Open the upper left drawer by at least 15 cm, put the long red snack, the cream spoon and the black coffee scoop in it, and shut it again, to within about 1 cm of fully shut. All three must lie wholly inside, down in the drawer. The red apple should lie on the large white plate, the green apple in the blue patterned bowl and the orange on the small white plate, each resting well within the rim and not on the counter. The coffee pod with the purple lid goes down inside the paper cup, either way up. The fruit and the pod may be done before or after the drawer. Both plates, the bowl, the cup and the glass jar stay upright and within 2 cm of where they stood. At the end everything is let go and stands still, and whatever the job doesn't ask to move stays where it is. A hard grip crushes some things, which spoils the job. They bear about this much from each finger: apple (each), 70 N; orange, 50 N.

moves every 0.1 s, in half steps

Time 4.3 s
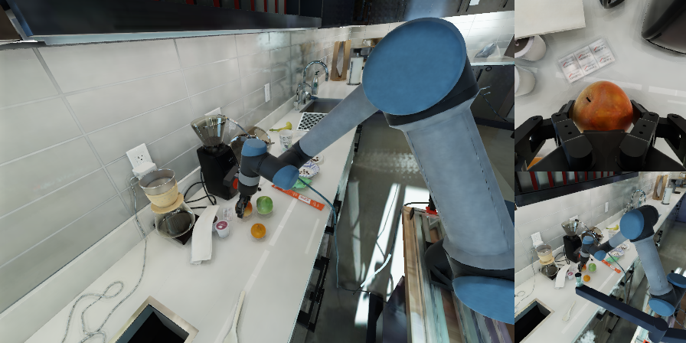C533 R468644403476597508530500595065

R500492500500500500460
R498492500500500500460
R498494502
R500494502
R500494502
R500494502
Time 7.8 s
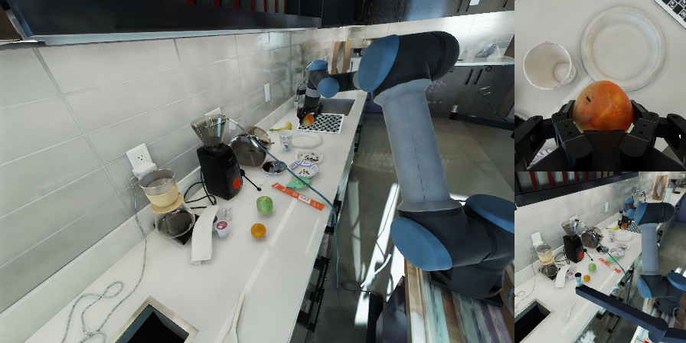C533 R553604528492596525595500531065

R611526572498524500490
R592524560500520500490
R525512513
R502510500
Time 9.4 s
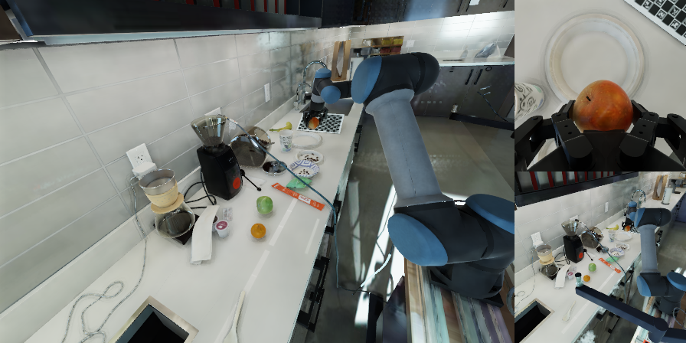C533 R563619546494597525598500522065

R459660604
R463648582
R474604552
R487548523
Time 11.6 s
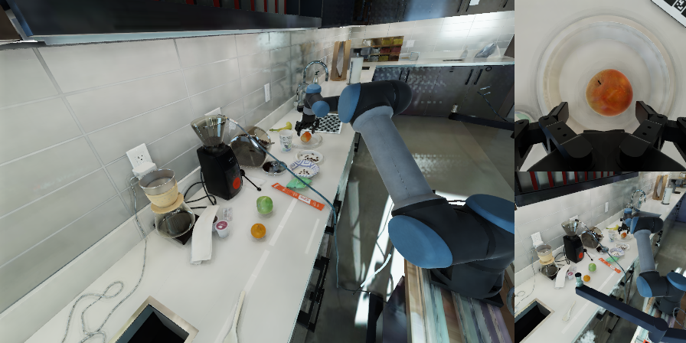C533 R556631552494597524597500525085

R482328353496484500500
R485328325496484500500
R488346312496482500500
R494374318496484500500
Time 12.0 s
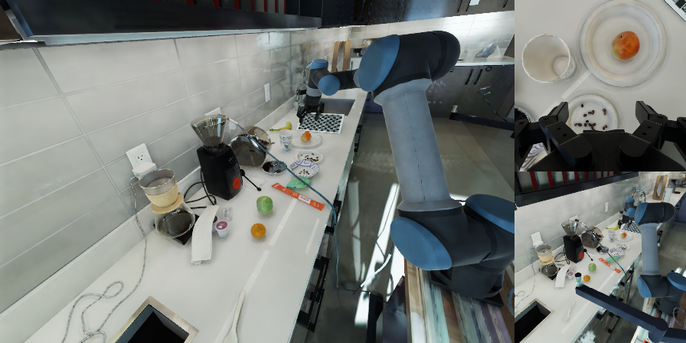C533 R553601521492597521594500535085

R499410345496486500500
R501448398498492500500
R499480452
R497498488
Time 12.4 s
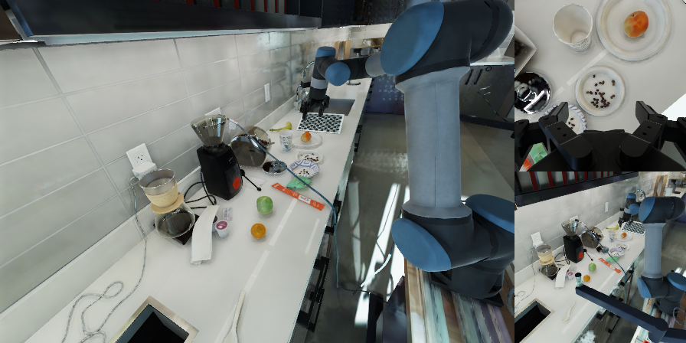C533 R553591504491598520592500539085

R498504498
R500504498
R500504498
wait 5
R483506488
R438520455498498500500
R376540404498494500500
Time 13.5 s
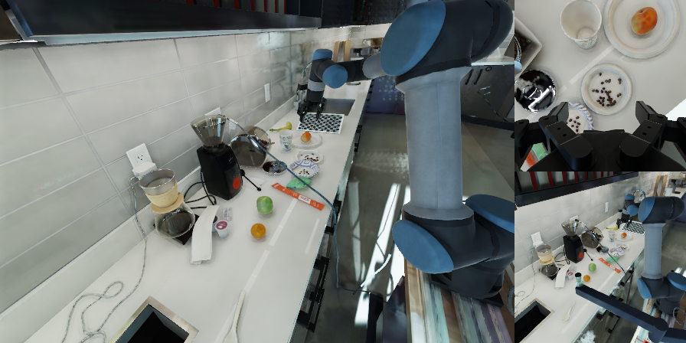C533 R546594499491598518592501540085

R326556346496490500500
R301568295496490498500
R303576253496490498500
R379550332500494498500
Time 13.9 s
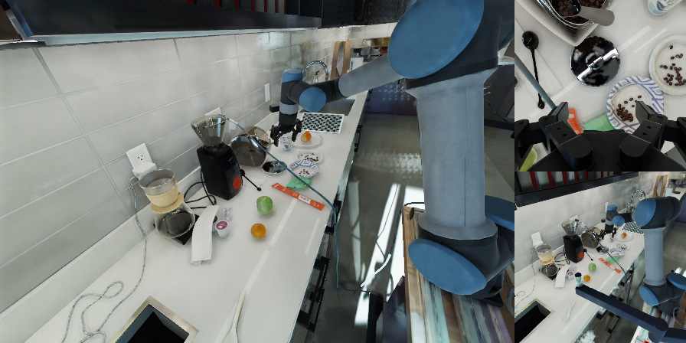C533 R513606462491598515589501546085

R399548320500492500500
R404554290500490498500
R417546316500492498500
R445540335500494498500
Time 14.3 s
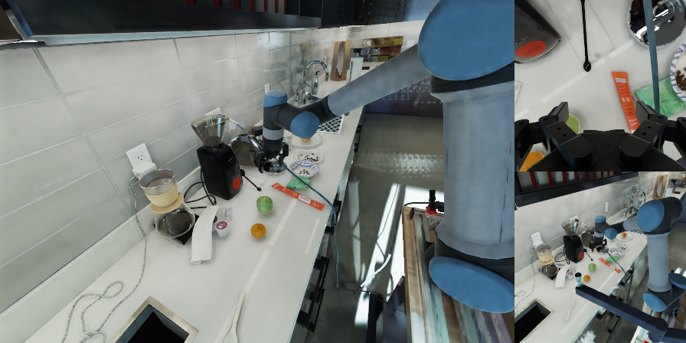C533 R497615430491598515586500551085

R459538337500494500500
R461546307500492500500
R481526381
R493510449
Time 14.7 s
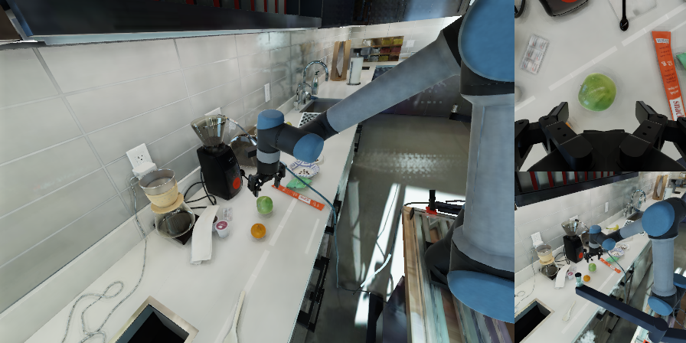C533 R492622403490599514584500554085

R499500490
hold
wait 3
R491542509
R480622518
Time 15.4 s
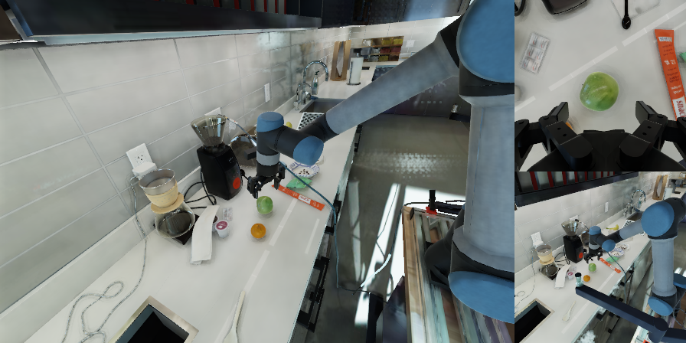C533 R491626403490598515584500554085

R478656520
R489604511
R500534502
R502504498
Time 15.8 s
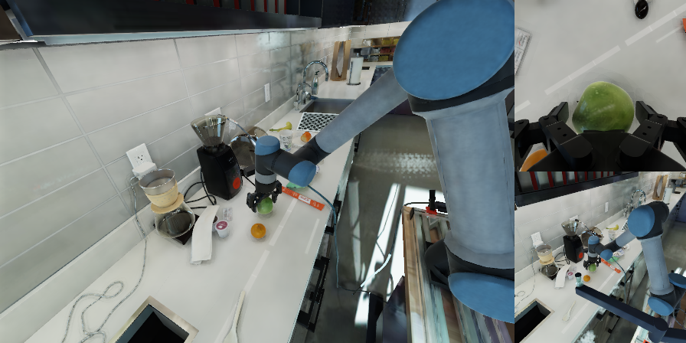C533 R488642405490598515584500554085

R502504500
hold
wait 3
R500502500500500498460
R500500500500500498460
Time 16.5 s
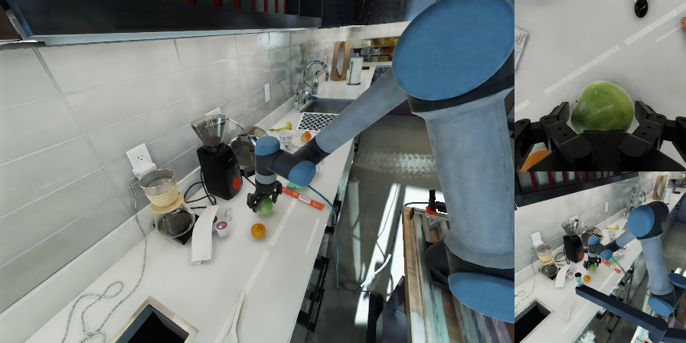C533 R489642405491598515584500553076

R500498500500500500460
R500496500500500500460
R500496498500500500460
R500494498500500500460
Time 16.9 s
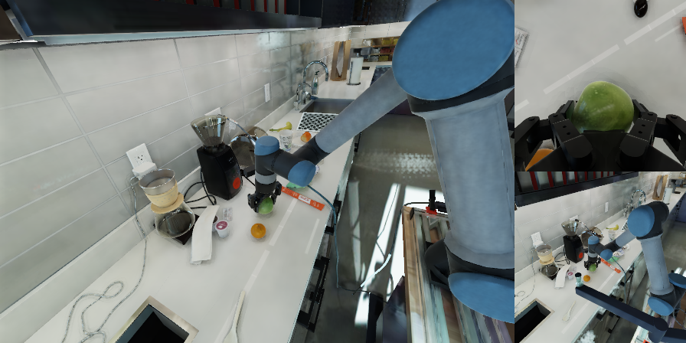C533 R489642405491599514585500553069

R500494500
R498494500
R500496500
R498496500
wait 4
R513460511
R544378535500504500490
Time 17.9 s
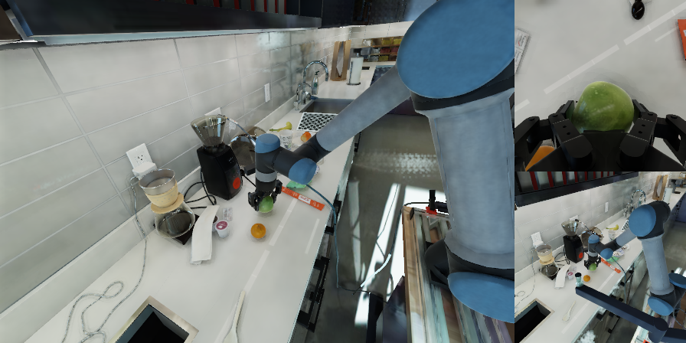C533 R490638406491599514585500553069

R579304549500508500490
R578318541502508500490
R544402519
R511474505
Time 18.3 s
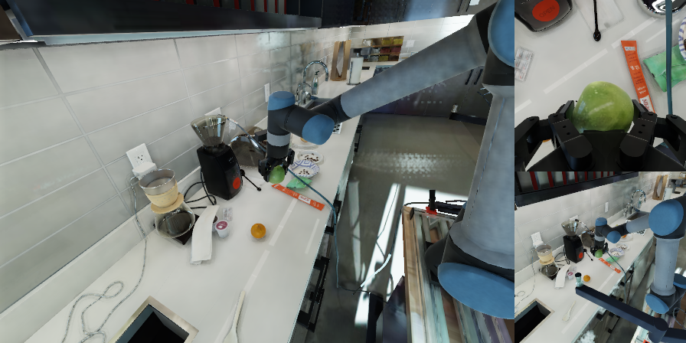C533 R501611411492598515587500550069

hold
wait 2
R516500524500510500490
R556498575498538500490
R611494629498572500490
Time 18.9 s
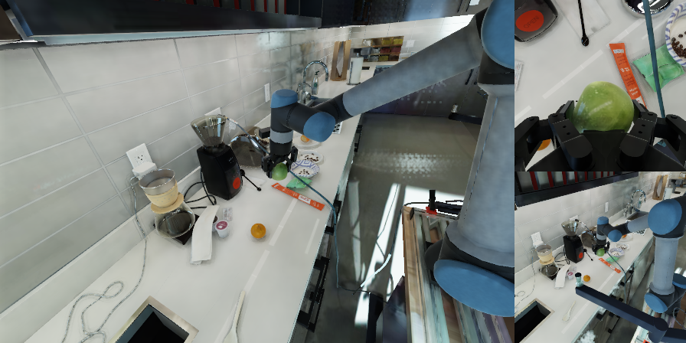C533 R507611419494599516593500537069

R650492657500594500490
R653490643502592500490
R614492599502566500490
R556494544500530500490
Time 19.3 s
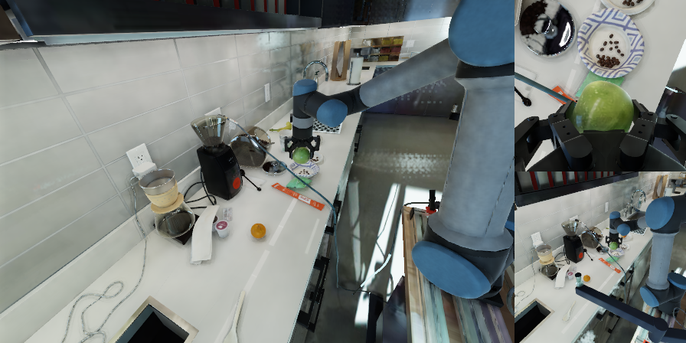C533 R531610442502598517599500489069

R515498510500508500490
hold
hold
hold
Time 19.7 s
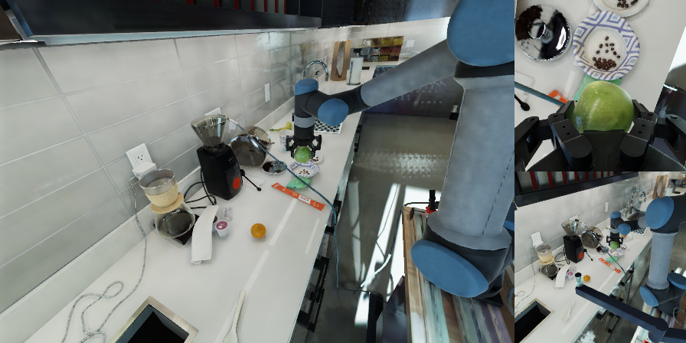C533 R532610443502598517599500487069

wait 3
R502516516
R508560559
R516616608
R528656632
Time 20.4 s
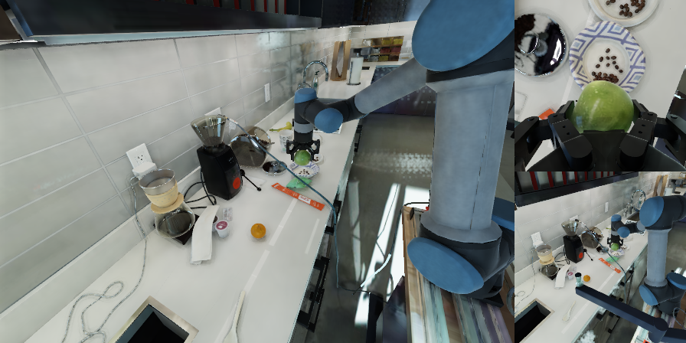C533 R534623455503598518599500487069

R535658620
R531618582
R516558538
R505518511
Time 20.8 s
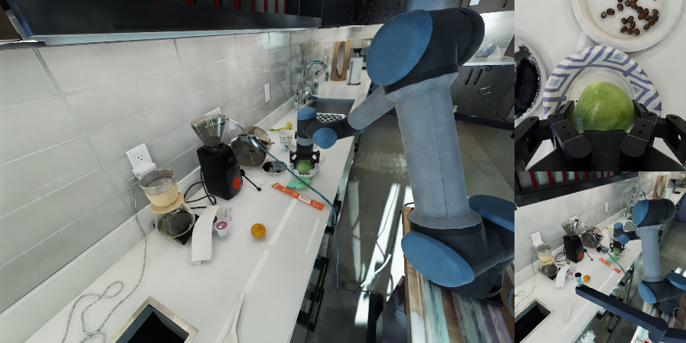C533 R539641468503598517599500486069

hold
hold
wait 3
R498500500500500500516
R500500500500500500516
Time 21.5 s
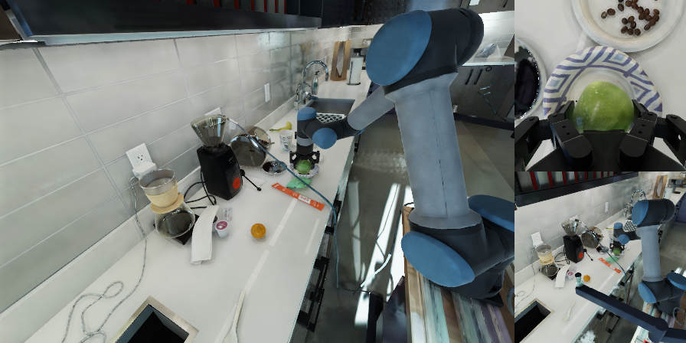C533 R539641469502598517599500487072

R500500500500500500516
R500500500500500500511
hold
hold
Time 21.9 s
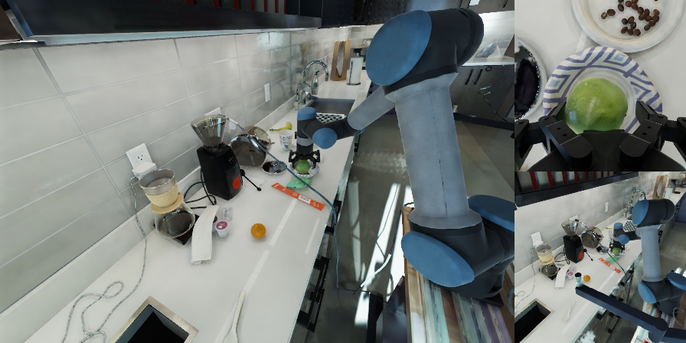C533 R539641469502598517599500487085

hold
R495482487500494500500
R487442456500478500500
R479394415500462500500
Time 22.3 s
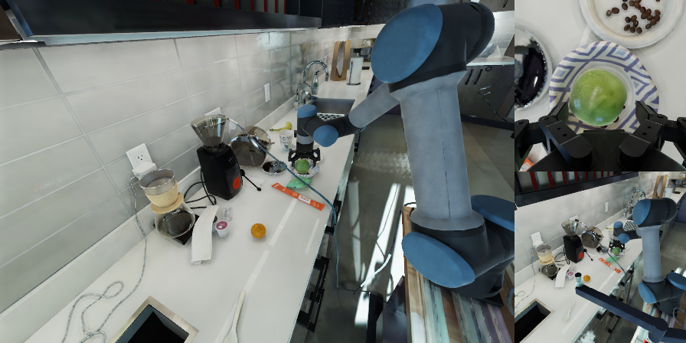C533 R537635464501598517600500494085

R478370385500452500500
R485380382500454500500
R491416413500466500500
R497460455500484500500
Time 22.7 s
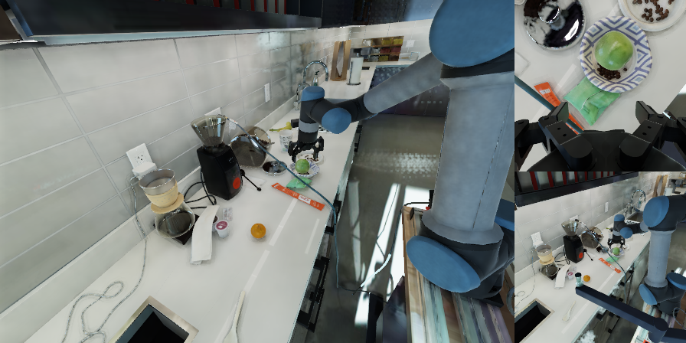C533 R535616446497598517598500519085

R499488488
hold
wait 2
R483502486500496500500
R443510452500490500500
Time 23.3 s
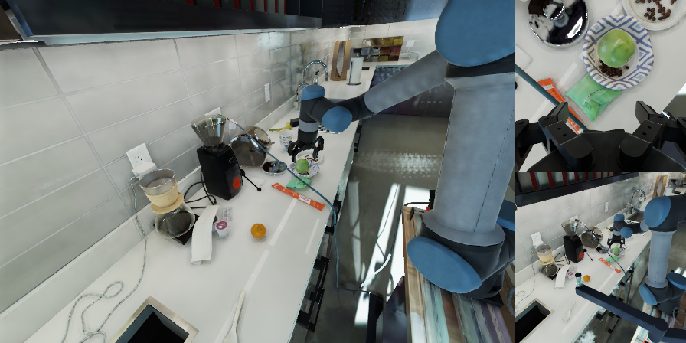C533 R533616444496598517598500522085

R388520401500482500500
R347532349500476500500
R330538307500470500500
R335542277500468500500
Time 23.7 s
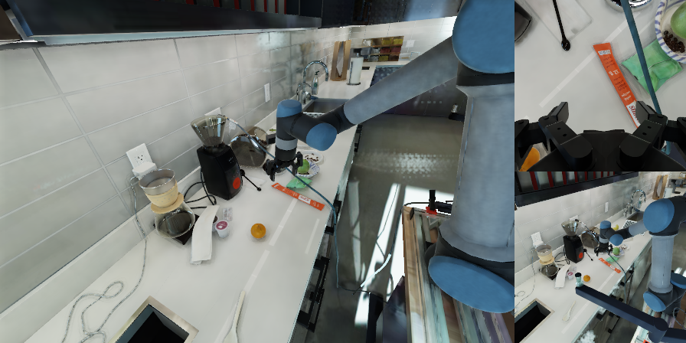C533 R505621416493598516593500537085

R357542263500468500500
R390540275500472498500
R424532313500476498500
R457522379500486500500
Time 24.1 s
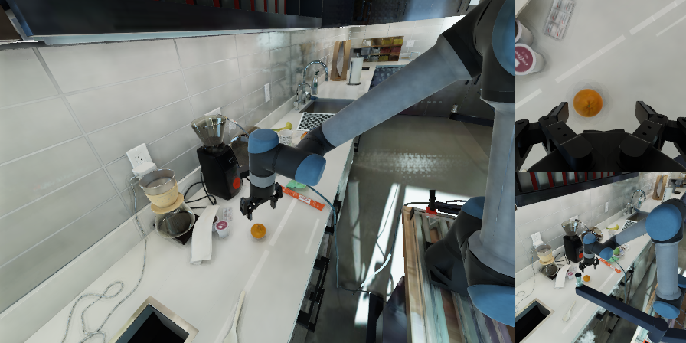C533 R486627378491598515585500553085

R484510448500494500500
R497504488
hold
hold
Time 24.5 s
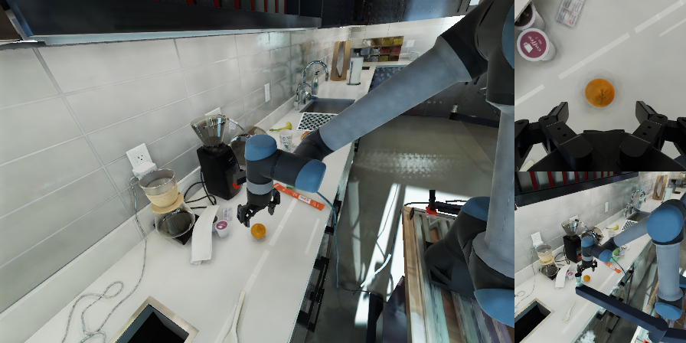C533 R485628374491599515584500554085

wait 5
R493534505
R484596514
R484622516
R493580509
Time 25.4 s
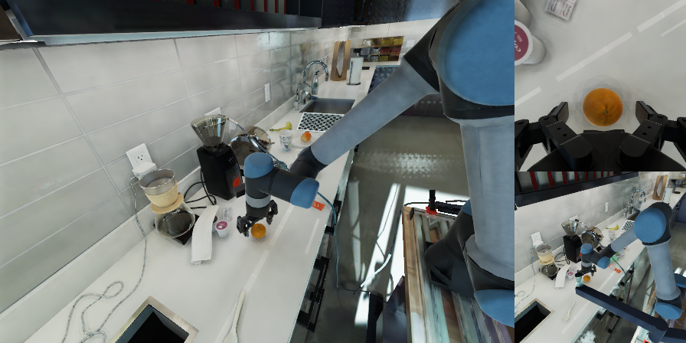C533 R482643376491598515584500554085

R502526502
hold
hold
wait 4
R500498500500500500460
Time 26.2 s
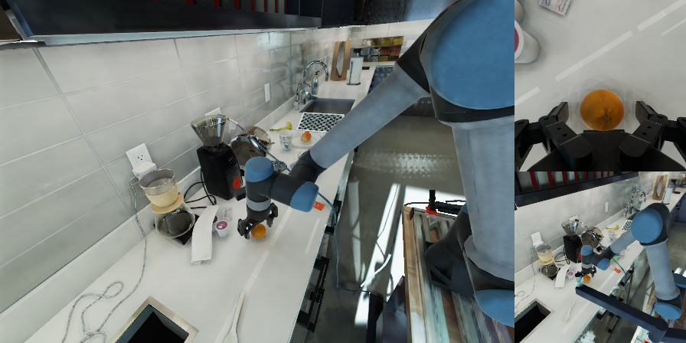C533 R483645376491599515584500554084

R500496500500500500460
R498494500500500500460
R498494500500500502460
R498494500500500500460
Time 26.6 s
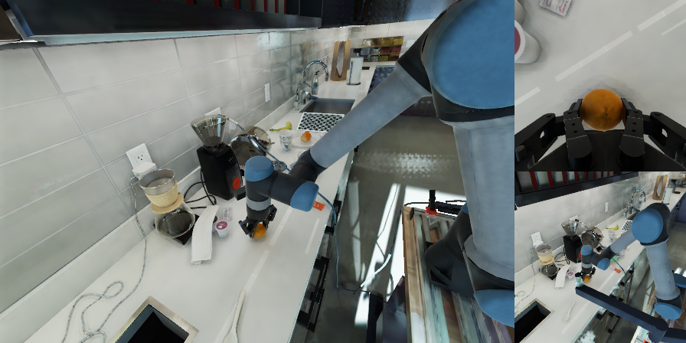C533 R483644376491599515584500554045

R500494500500500500460
R498496500500500500460
R498496500500500502460
hold
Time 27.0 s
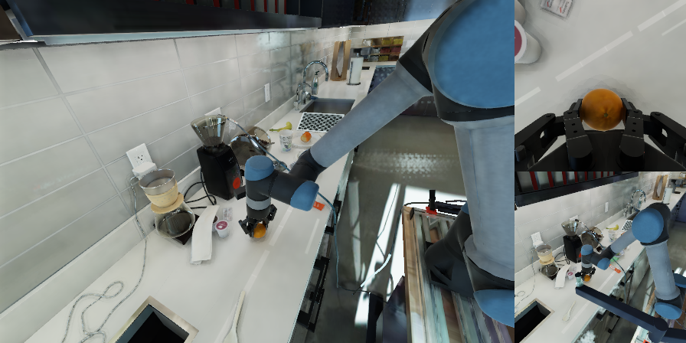C533 R483644376491599515584500554045

hold
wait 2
R505478509
R519426526
R541364547
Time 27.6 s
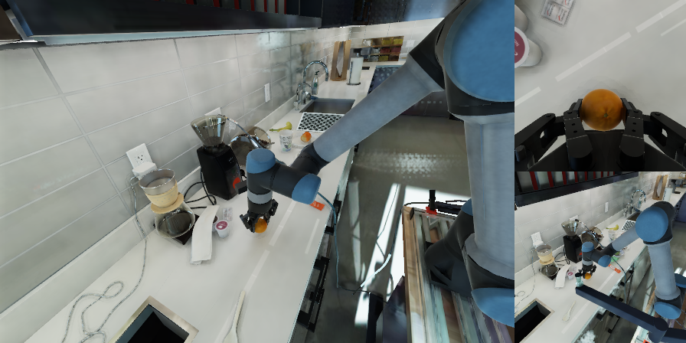C533 R485636379491599514584500554045

R563326553
R570332544
R556380526
R527444511
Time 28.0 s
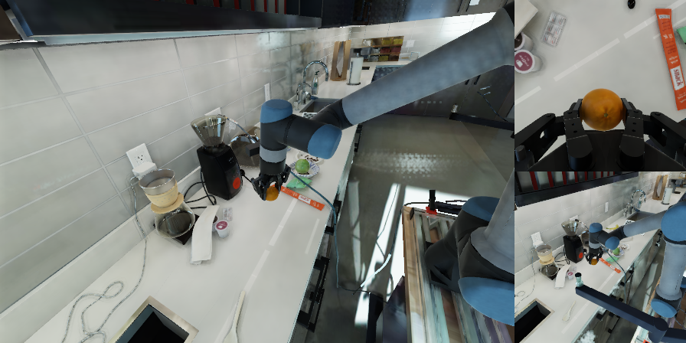C533 R496610385491599514584500554045

R506486505
hold
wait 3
R504500523500502500490
R515500580500508498490
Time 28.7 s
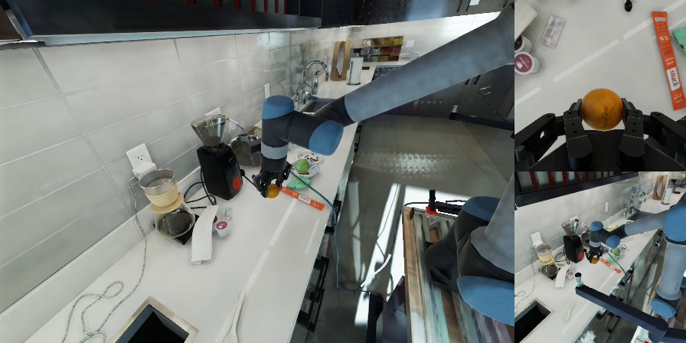C533 R497609388491598515585500553045

R539500659500516498490
R572500729500524500490
R611500772500530500490
R583502682500520500490
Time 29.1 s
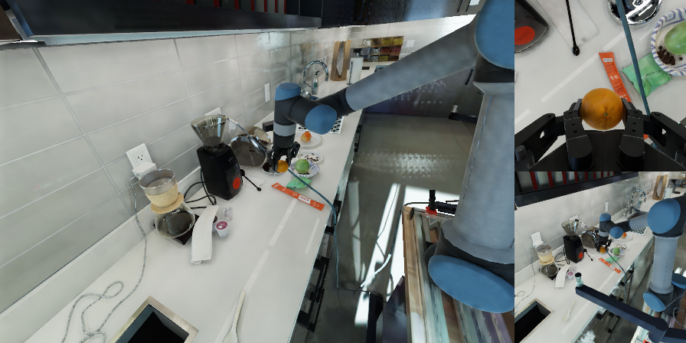C533 R510608428493598516592500540045

R609504683500520500490
R640504692500522500490
R625502666500520500490
R620504632500516500490
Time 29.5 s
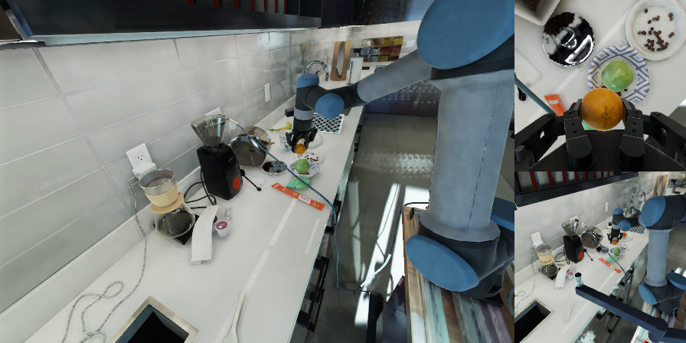C533 R532608458495598517596500528045

R617506611500514500490
R621504612500516500490
R555504546498508500490
R513502509
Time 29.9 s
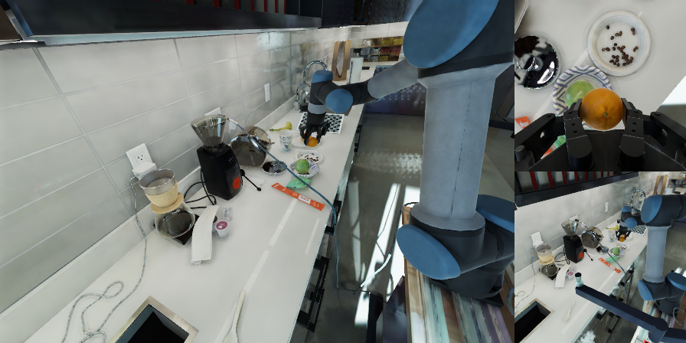C533 R548609473496598517598500521045

hold
hold
hold
R500518522
R504562575
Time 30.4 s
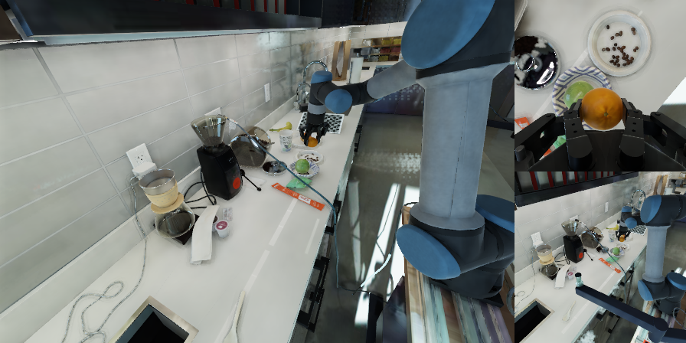C533 R548611476496599517598500521045

R512620632
R523666661
R528672648
R523632601
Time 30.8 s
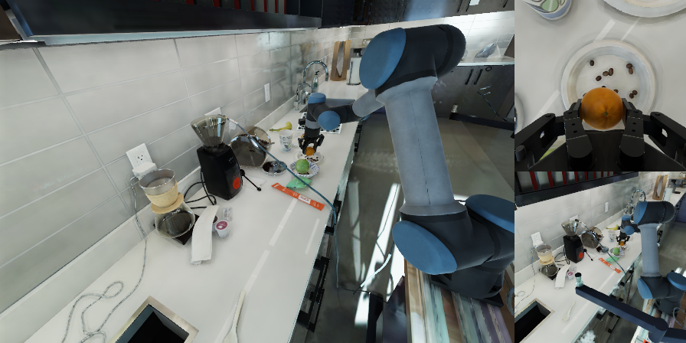C533 R551638501496599517598500521045

R511564545
R503518510
hold
hold
hold
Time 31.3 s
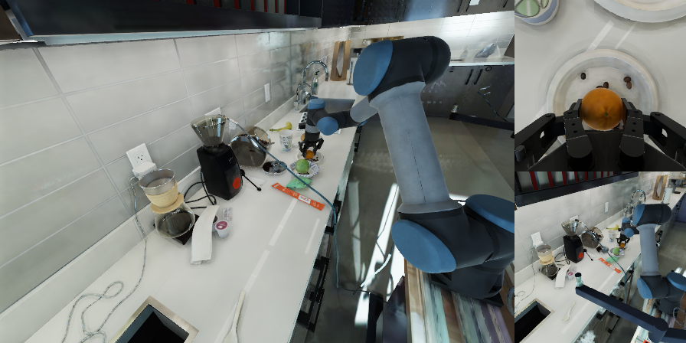C533 R552643505496599517598500521045

R500500500500500500521
R500498500500500500521
R500498498500500500521
R500498498500500500514
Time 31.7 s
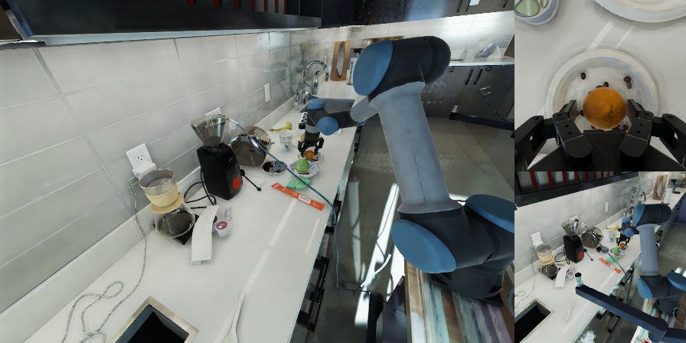C533 R552643505496599516598500521064

hold
hold
hold
R497476488
R487424454
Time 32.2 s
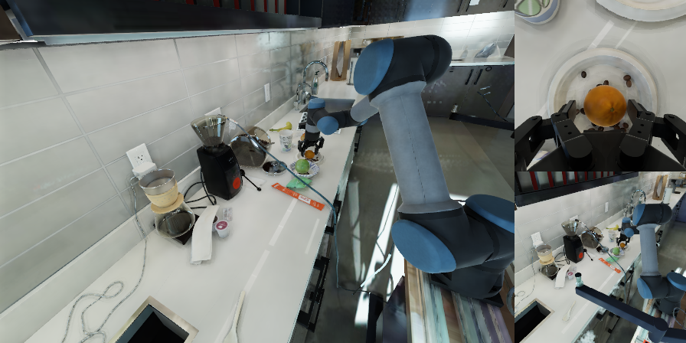C533 R552641503496599516598500521066

R478362405
R475322362
R481322343
R488352352
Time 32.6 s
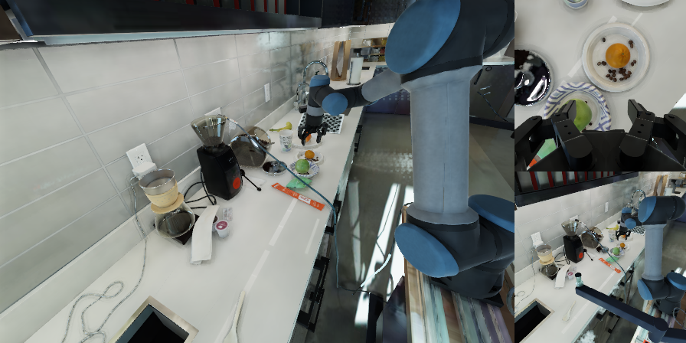C533 R548611480496599516598500521066

R494406393
R498458447
R500492486
hold
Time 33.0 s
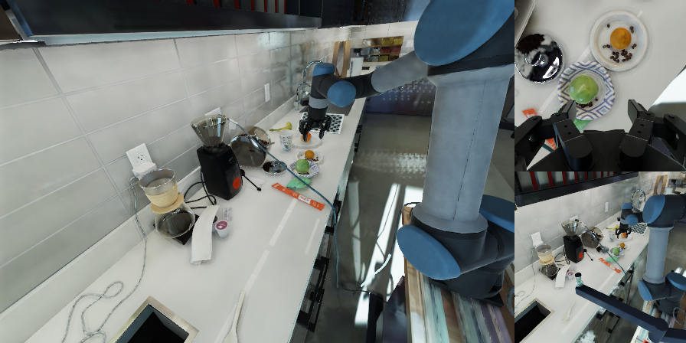C533 R548603470496599517598500521066

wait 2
R483504492500494500500
R431508470502478500500
R360516435502454500500
R295526391502432502500
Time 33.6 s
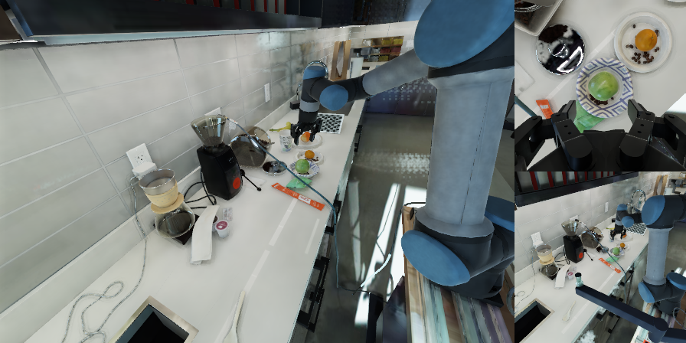C533 R532604462493598517592500539066

R253534345502416502500
R333524387502442502500
R330524361502436502500
R314526319502426504500
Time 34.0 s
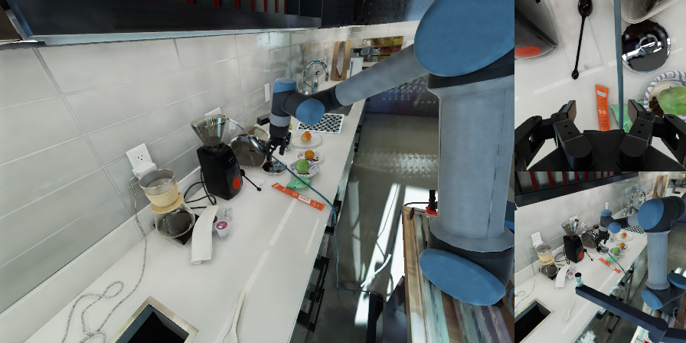C533 R497609437485598513567501574066

R339524338502436504500
R360524326502438504500
R366526304502434504500
R386522327502442502500
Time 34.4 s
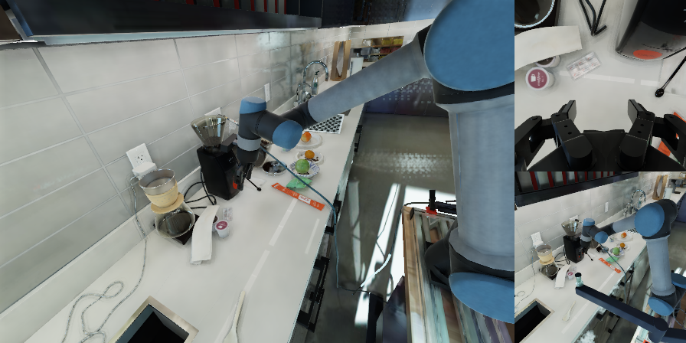C533 R469613402478597506529501596066

R418518350502454502500
R434516366502460502500
R436516364502460504500
R472508439502482502500
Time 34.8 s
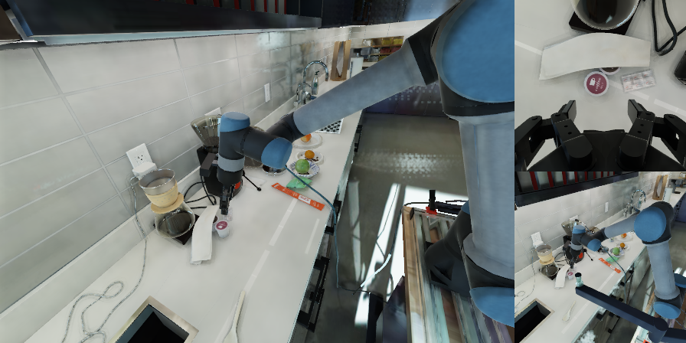C533 R458616379476597502506500600066

R492502485
hold
hold
hold
R482546502
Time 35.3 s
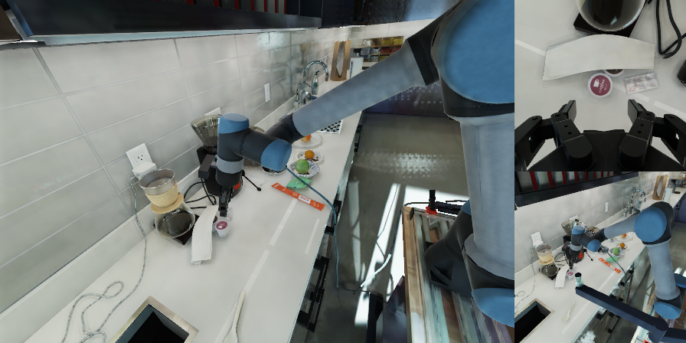C533 R457617378476597502505499600066

R453628503
R446662500
R468606499
R492530499
